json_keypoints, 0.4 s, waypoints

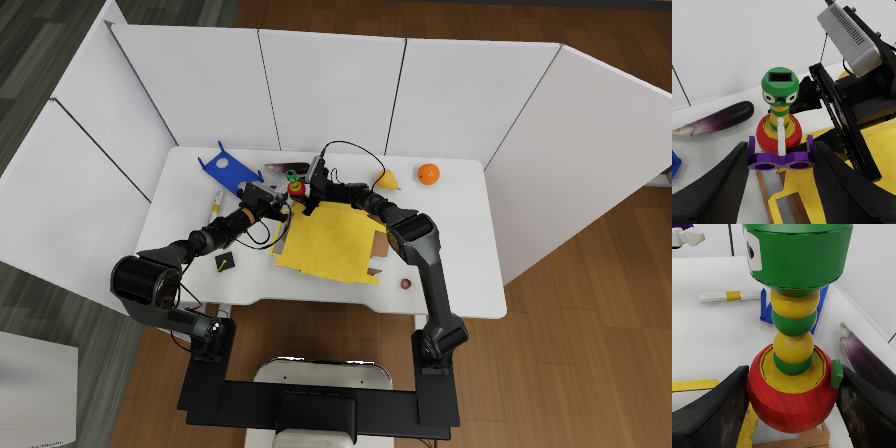R 441 107 136, 32 85 -41, 95 -30 10, 58. L 374 152 211, 79 -46 -40, -49 -87 3, 43. Camera -153 -38 1067, 46 2 -89, 5 -100 1
{"right": {"points": [403.6, 4.7, 185.4, 404.7, 118.8, 131.7, 478.2, 95.6, 139.8]}, "left": {"points": [278.7, 206.7, 259.6, 358.4, 124.1, 212.4, 389.3, 179.2, 210.5]}}

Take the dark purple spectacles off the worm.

{"right": {"points": [403.5, 4.6, 185.1, 409.6, 117.1, 132.0, 473.0, 97.1, 138.9]}, "left": {"points": [293.4, 278.6, 175.8, 366.0, 212.3, 101.9, 389.5, 260.5, 101.2]}}
